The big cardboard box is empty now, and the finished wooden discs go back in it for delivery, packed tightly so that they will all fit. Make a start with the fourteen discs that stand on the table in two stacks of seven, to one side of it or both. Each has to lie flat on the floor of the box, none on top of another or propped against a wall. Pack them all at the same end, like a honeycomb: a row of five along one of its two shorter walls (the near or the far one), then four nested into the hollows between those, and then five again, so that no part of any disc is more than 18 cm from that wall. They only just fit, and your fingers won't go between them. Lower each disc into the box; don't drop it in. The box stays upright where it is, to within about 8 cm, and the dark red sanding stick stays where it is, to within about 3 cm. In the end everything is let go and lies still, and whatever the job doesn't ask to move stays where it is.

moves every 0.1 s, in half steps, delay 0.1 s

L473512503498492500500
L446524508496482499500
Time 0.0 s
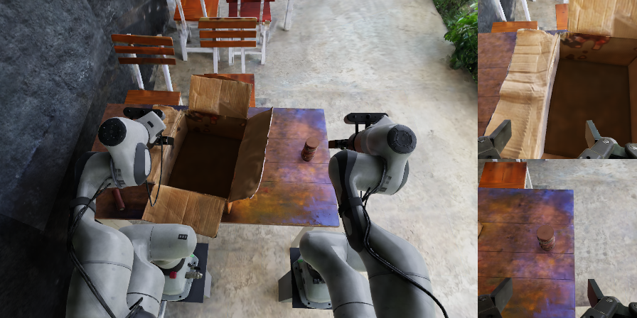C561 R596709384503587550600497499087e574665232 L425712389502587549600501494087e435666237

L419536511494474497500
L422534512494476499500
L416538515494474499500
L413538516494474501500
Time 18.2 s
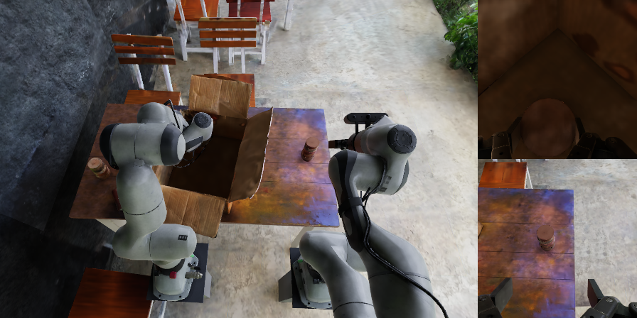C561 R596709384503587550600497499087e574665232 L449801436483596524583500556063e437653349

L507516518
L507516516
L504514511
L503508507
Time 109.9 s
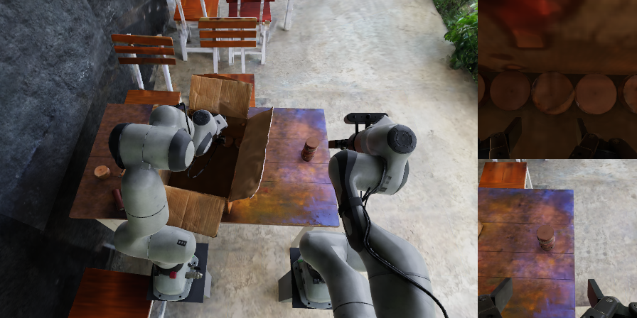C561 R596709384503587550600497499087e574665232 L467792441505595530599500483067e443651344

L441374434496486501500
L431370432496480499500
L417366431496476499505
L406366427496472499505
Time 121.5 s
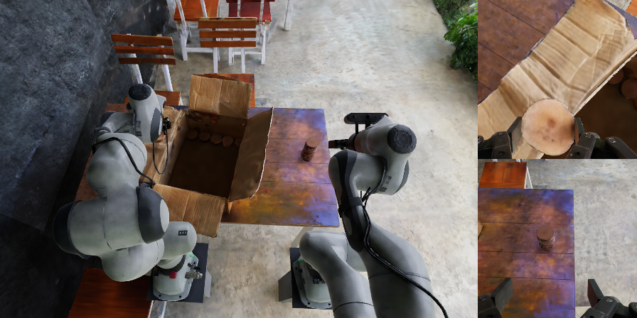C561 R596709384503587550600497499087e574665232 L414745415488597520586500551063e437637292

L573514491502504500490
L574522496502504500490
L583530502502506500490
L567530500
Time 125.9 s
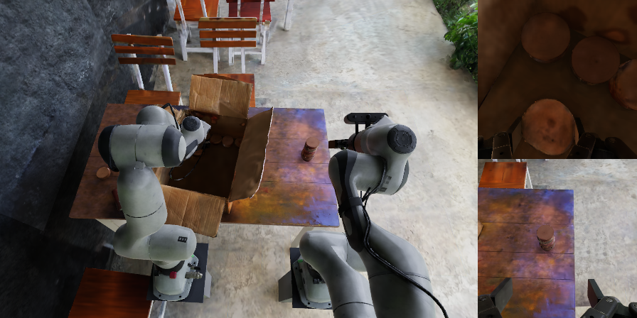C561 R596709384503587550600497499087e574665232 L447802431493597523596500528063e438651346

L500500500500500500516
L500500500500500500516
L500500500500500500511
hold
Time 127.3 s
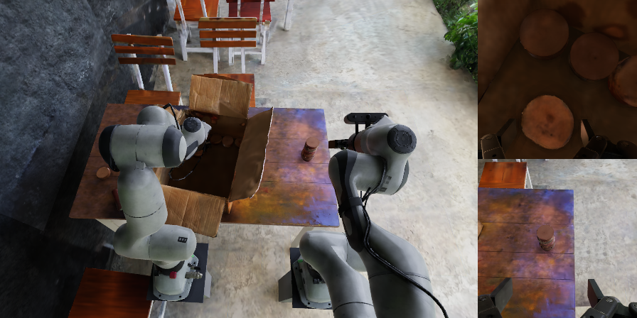C561 R596709384503587550600497499087e574665232 L448803430493597523596500528078e438651345

L517454399498500500500
L512450407
L501476449
L493506495
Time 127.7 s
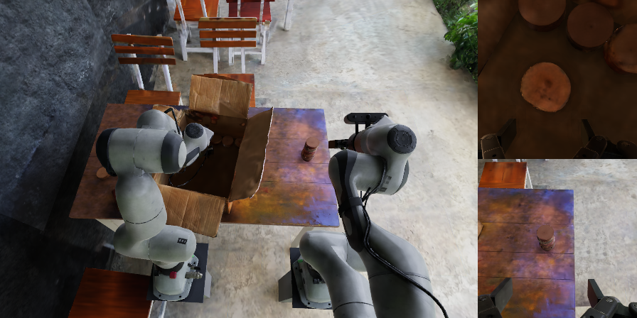C561 R596709384503587550600497499087e574665232 L452800419494598521596500528078e439648341

L489518514
L493520515502500500460
L500516510502500500460
L503508507502500500460
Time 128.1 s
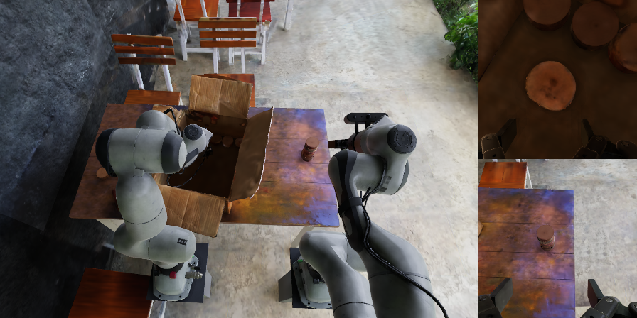C561 R596709384503587550600497499087e574665232 L450802420494597522596500528070e440648341

L504502503500500500470
L504498503500500500485
L502498502500500500494
hold
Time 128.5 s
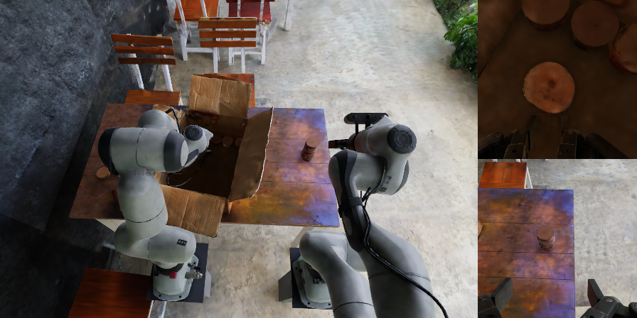C561 R596709384503587550600497499087e574665232 L450803421494597523596500528032e440649342

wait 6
L496502522502500500500
L490502543504500501500
L486506563506500503500
L480510572507500503500
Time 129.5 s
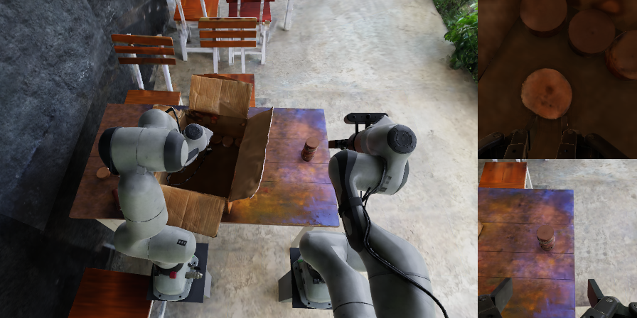C561 R596709384503587550600497499087e574665232 L450802424494597524596499528032e440649343

L481512566506500503500
L483514556
L488512541504502503500
L488510530
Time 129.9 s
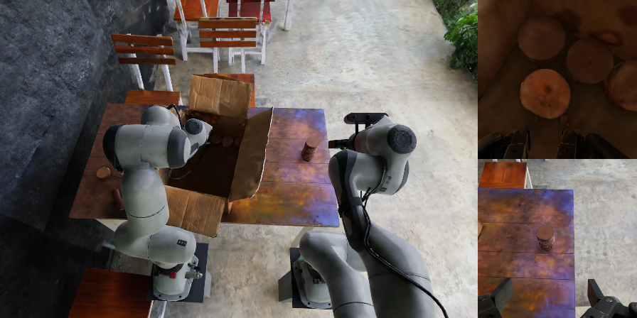C561 R596709384503587550600497499087e574665232 L449802433492596527596500529032e441652346

L488506518
L492504511
L500490488500502500535
L506478471498502500535
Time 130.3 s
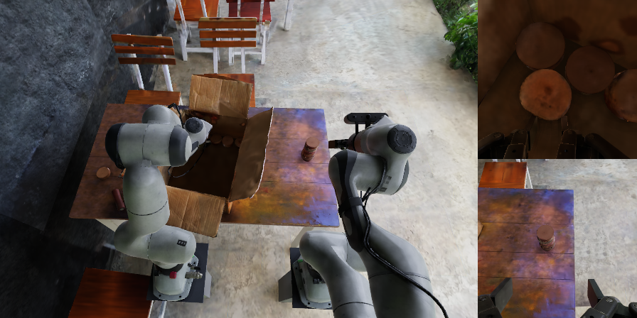C561 R596709384503587550600497499087e574665232 L448803435492596527596500529032e441653348

L504432468498502500535
L502386468498502500522
L497346463498502500510
L486322457
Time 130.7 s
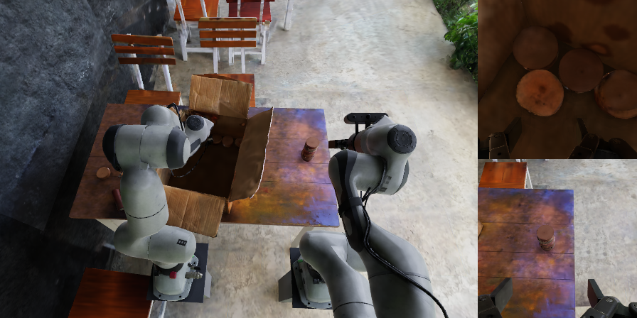C561 R596709384503587550600497499087e574665232 L451794435493596527595499530067e440649341

L480364454
L474372446497508504500
L472376442496514501500
L457370439496520501505
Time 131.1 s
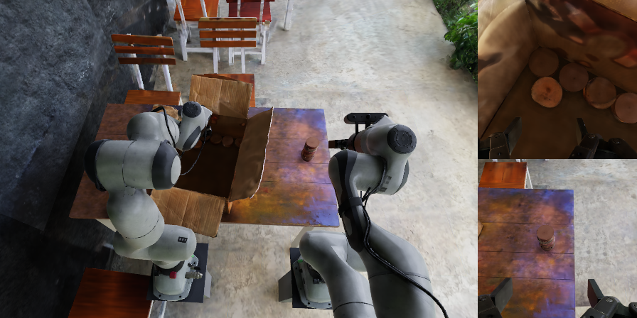C561 R596709384503587550600497499087e574665232 L450776433493596527596499529067e438641325

L442358438496522501505
L412368437496524501508
L390380436496524501500
L382412445498522500507
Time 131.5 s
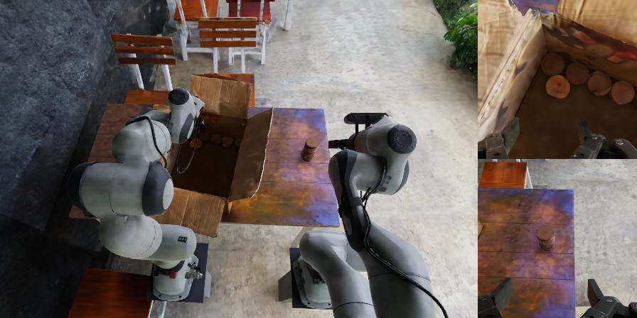C561 R596709384503587550600497499087e574665232 L441754428496597525599500517075e436637307

L389440452498520500500
L400460459498518500500
L433478465498514500500
L435482469498514500500
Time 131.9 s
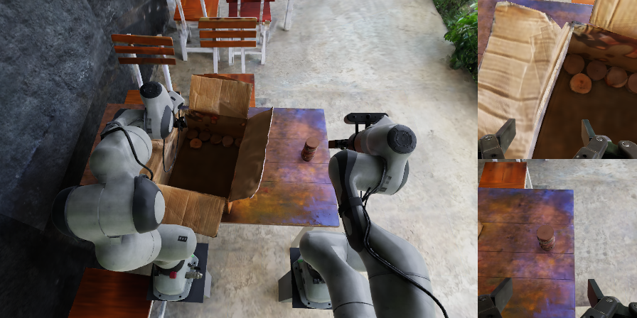C561 R596709384503587550600497499087e574665232 L426746425497597525600501509079e433637298

L428480472498514498500
L412476471498516498500
L428476474498512498500
L425476478498512498505
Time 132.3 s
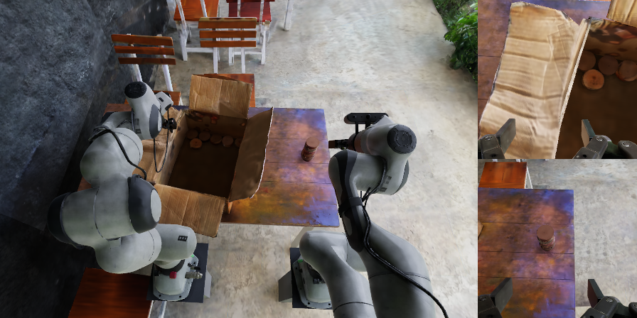C561 R596709384503587550600497499087e574665232 L414745422499597524600501503079e431637297

L424476480498514498505
L412478481498516498505
L430482483498512498500
L426488484500512498500
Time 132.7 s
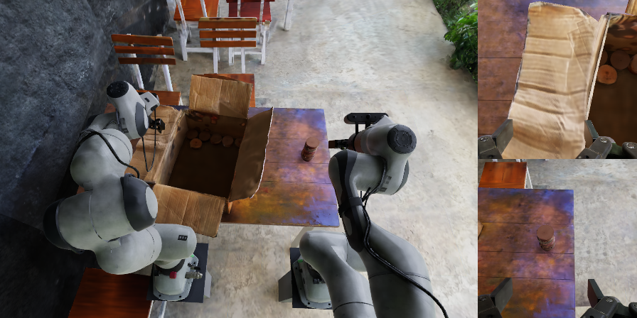C561 R596709384503587550600497499087e574665232 L403743421500597523600501497084e430637296

L423494485498512498500
L409498485498514498500
L427500490498512500500
L422506491498512500500
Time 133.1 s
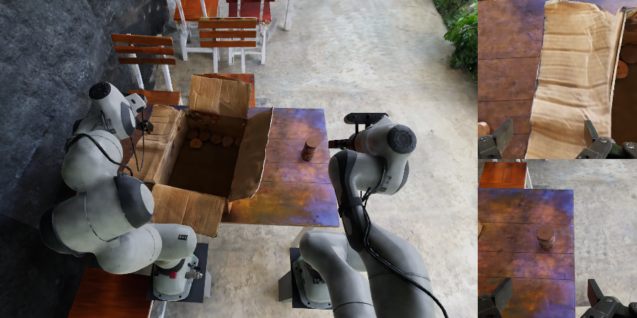C561 R596709384503587550600497499087e574665232 L393742419501597524600500493084e428637296

L420514493498514500500
L408518491496514499500
L422516493496512499500
L420522493498512500500
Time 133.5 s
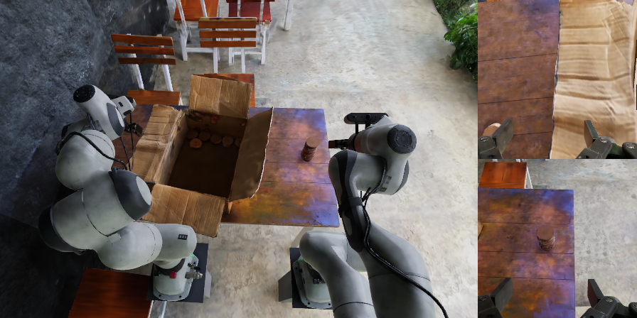C561 R596709384503587550600497499087e574665232 L382744417503597524599500487084e427637298

L420526491498514500500
L408532489498514500500
L425526490498510500500
L425534490498510500500
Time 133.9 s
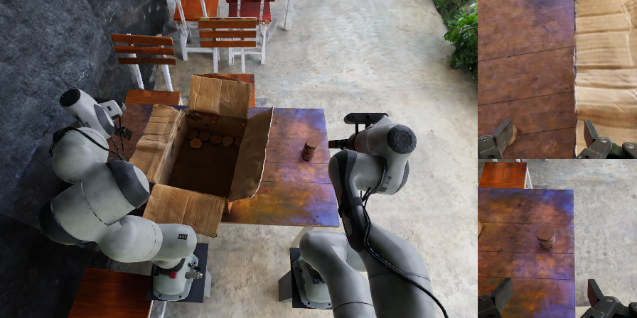C561 R596709384503587550600497499087e574665232 L370748415505597523598500481084e425638304

L425540490500512500500
L415548486500514500500
L427540488500512502500
L427548488500510502500
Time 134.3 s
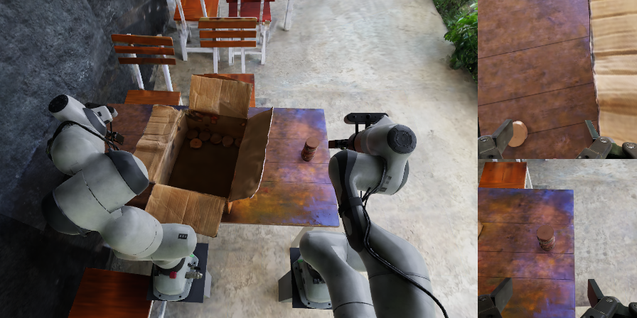C561 R596709384503587550600497499087e574665232 L363753413507597523597499477084e423638310

L429554489502512502500
L423564485502512502500
L434552485502510502500
L434558483499508504500
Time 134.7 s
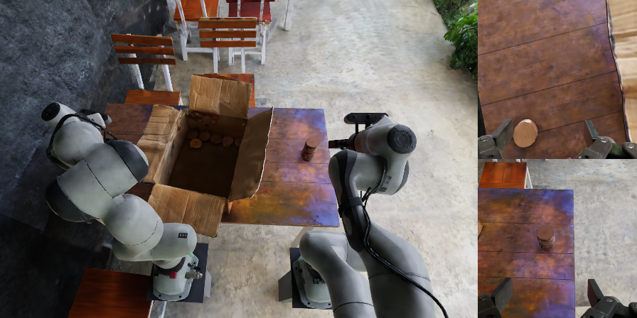C561 R596709384503587550600497499087e574665232 L354762411508597523596499471084e422640319

L436562484502510502500
L432572481502510502500
L442558483500508502500
L445566481500508502500
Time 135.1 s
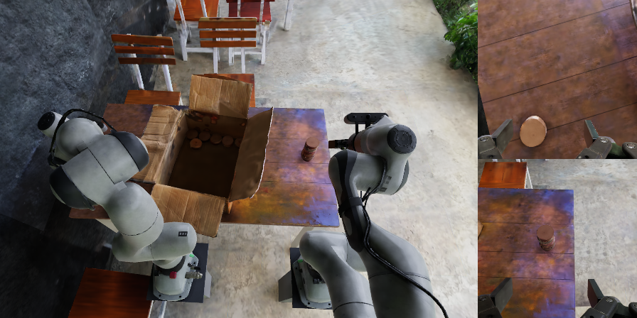C561 R596709384503587550600497499087e574665232 L348769408509597523595499468084e420643326

L448570486502508502500
L446580484502510502500
L454566485502508502500
L456572486500506502500
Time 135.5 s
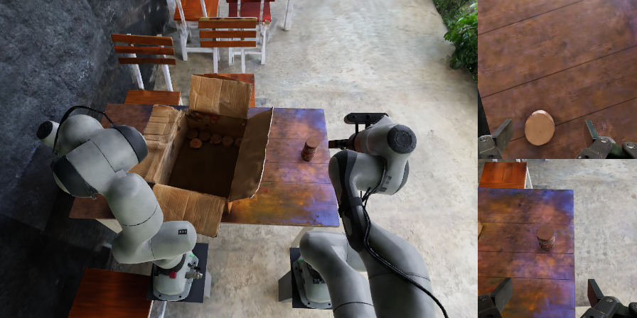C561 R596709384503587550600497499087e574665232 L342779406510597522593499464084e417647334

L458576486
L458582486
L462570487
L468564488
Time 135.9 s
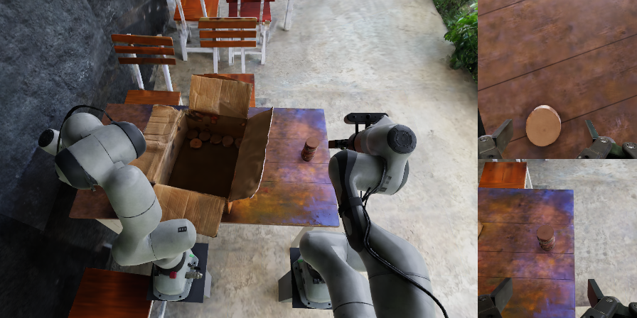C561 R596709384503587550600497499087e574665232 L339790403510597521593499463084e413651341

L473556493
L476550496
L478544496
L480538496
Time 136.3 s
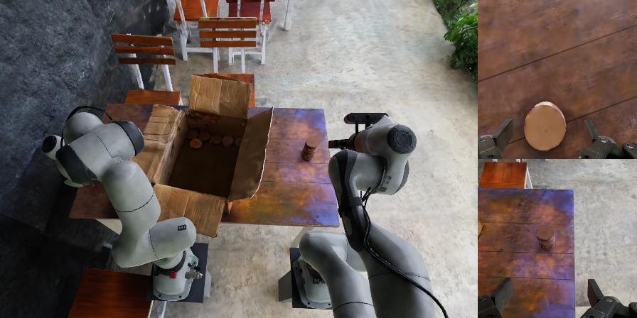C561 R596709384503587550600497499087e574665232 L337798402510597521593499463084e410656345

L481530494
L481526494
L483524495
L483524495
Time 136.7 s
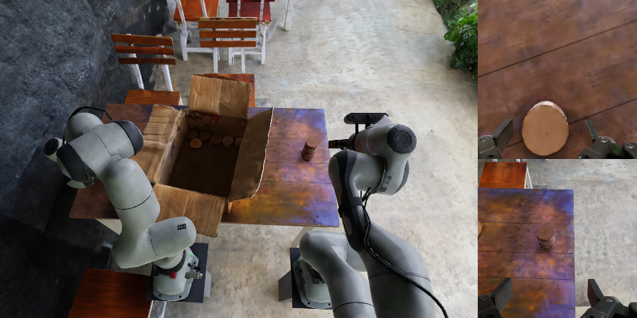C561 R596709384503587550600497499087e574665232 L336802402510597520593498463084e408658348

L483524495
L483520495
L484514497
L484510497
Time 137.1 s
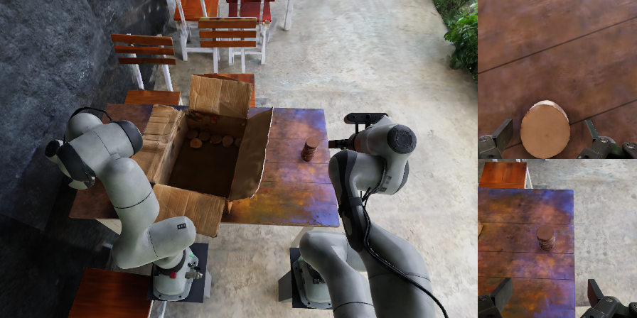C561 R596709384503587550600497499087e574665232 L336804402510597520593498463084e407659349

L486506497
L487506495
L487506495
L489506496
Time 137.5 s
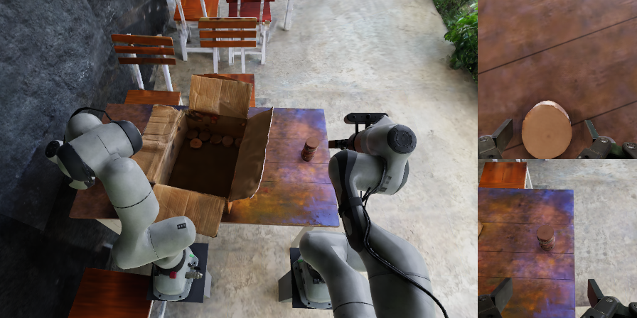C561 R596709384503587550600497499087e574665232 L335805402509597521593499463084e406660349

L493504497
hold
hold
hold
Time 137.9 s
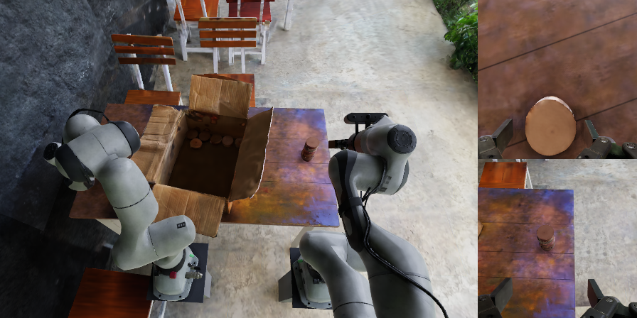C561 R596709384503587550600497499087e574665232 L334805401509597522593500462084e405660348

hold
hold
hold
L500500500500500500460
L500500500500500500460
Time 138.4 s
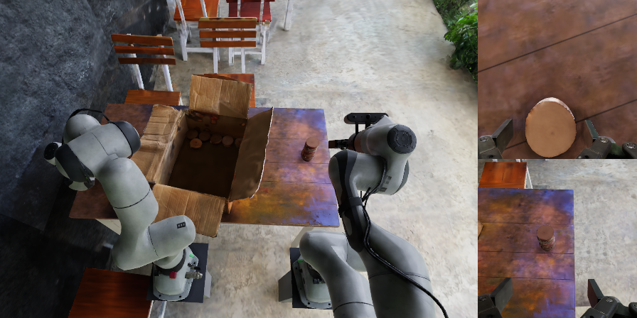C561 R596709384503587550600497499087e574665232 L334805401509597522593500462084e405660348

L500500500500500500460
L500500500500500500472
L500500498500500500481
L500500498500500500482
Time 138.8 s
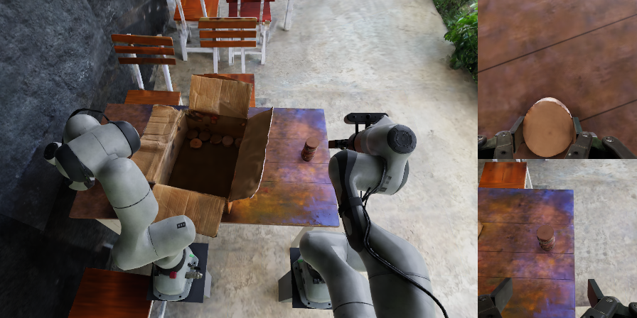C561 R596709384503587550600497499087e574665232 L334805402509597522593500462058e405660348

L500500498500502500482
hold
hold
hold
hold
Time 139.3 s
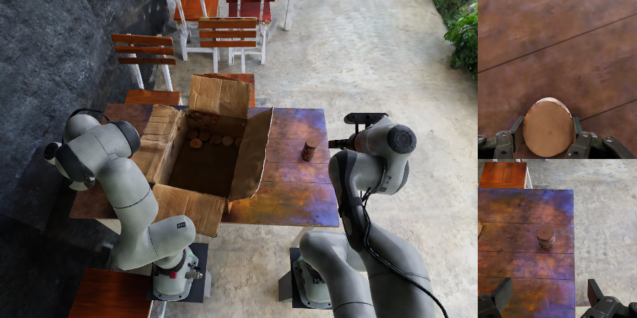C561 R596709384503587550600497499087e574665232 L334805402509597522592500462058e406660348

L506452499
L510406502
L526362505
L546330507
L551364499
L573370491501498494490
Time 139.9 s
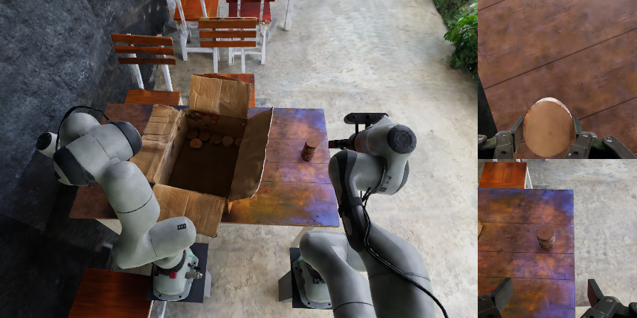C561 R596709384503587550600497499087e574665232 L333787406507597523592502460058e411653341

L584378485499500494490
L602372489497502493490
L613362493499504494490
L594396489
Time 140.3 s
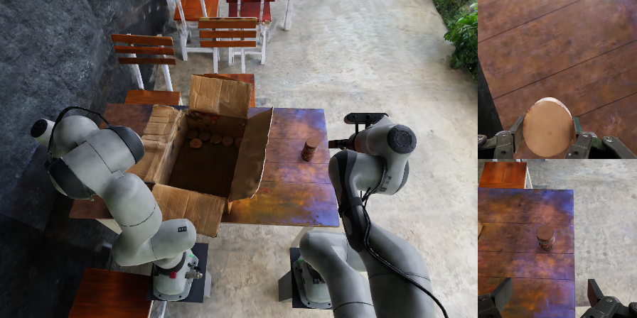C561 R596709384503587550600497499087e574665232 L340773407508597523591502459058e416645330

L602402487501502494490
L611408484499504496490
L630408488499504496490
L649404496501506496490
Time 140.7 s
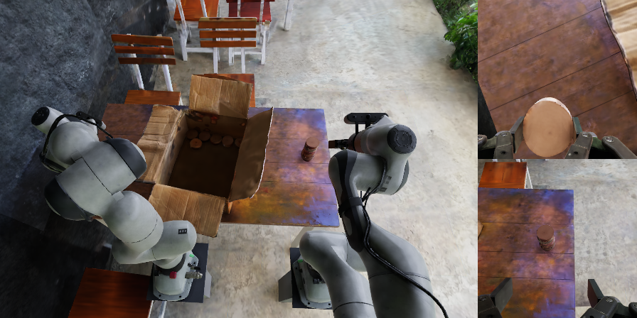C561 R596709384503587550600497499087e574665232 L352759409510597523590501456058e421640316

L646418493503506496490
L635436487501506496490
L622452480
L588468478
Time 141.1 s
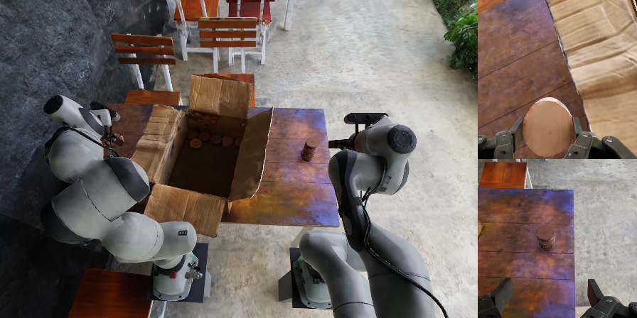C561 R596709384503587550600497499087e574665232 L373747412514596524587500452058e426637303

L587476480498502502490
L591480481
L603480483498502502490
L587482482
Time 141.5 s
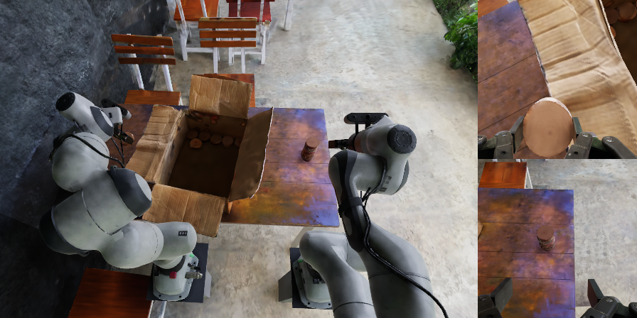C561 R596709384503587550600497499087e574665232 L383745412514596524586500450058e427637297

L587484482500502502490
L587488480
L597492482500502502490
L581492483
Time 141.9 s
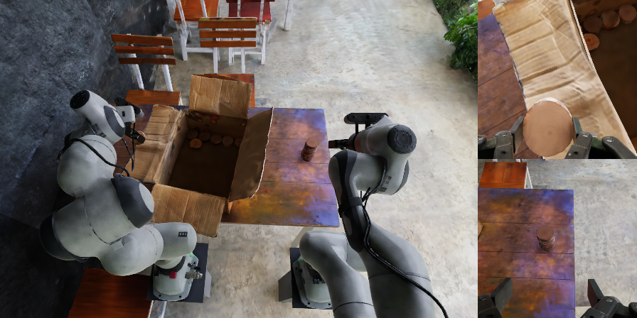C561 R596709384503587550600497499087e574665232 L396744413516596523585498447058e429637293

L580496485501502504490
L584502487
L594506489501500504490
L578502488
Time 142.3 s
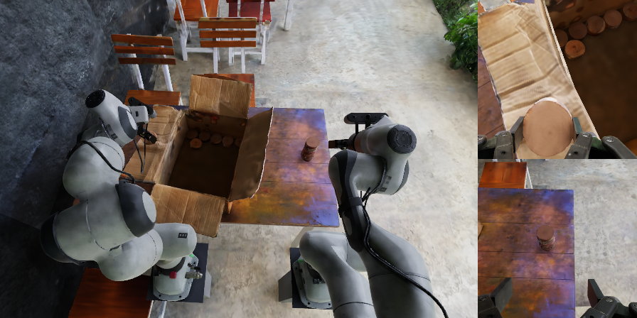C561 R596709384503587550600497499087e574665232 L407745413517596522583498445058e430637291

L578506488501500504490
L580508489
L591514491501500504490
L575510490
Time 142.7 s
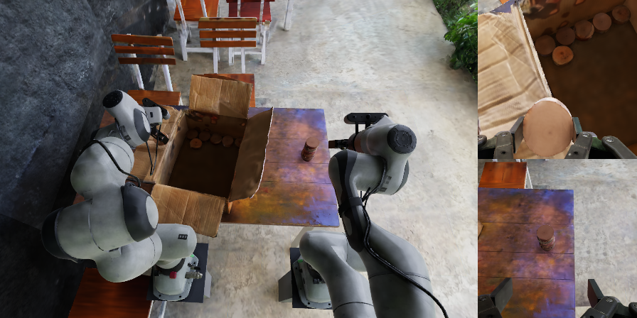C561 R596709384503587550600497499087e574665232 L421748414516596521582499443058e431637291

L577514492
L578520494502498500490
L586526496502498500490
L572524495
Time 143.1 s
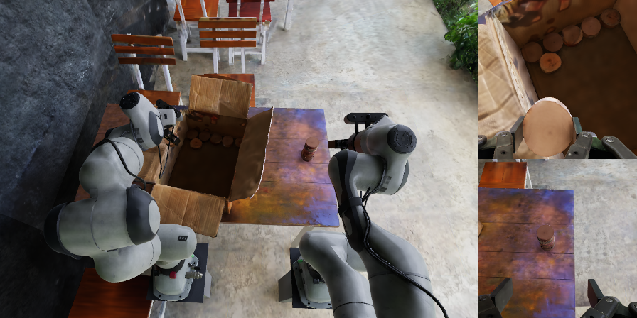C561 R596709384503587550600497499087e574665232 L432751415516596521581500441058e432637292

L573532500500498500490
L575538504500498502490
L584546508498498502490
L568540507
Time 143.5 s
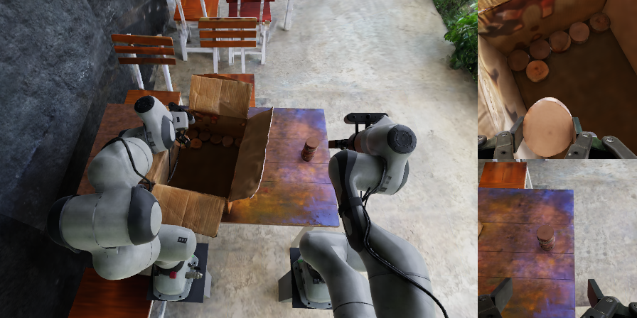C561 R596709384503587550600497499087e574665232 L442755415516596521580500439058e433637295

L570546509498498500490
L569548511
L577554515498498500490
L565544510
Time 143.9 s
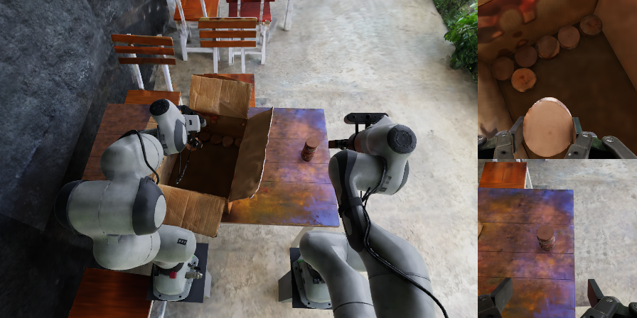C561 R596709384503587550600497499087e574665232 L452762416516597520579500438058e435637301

L565548512
L568550519500498500490
L575556522
L563546520
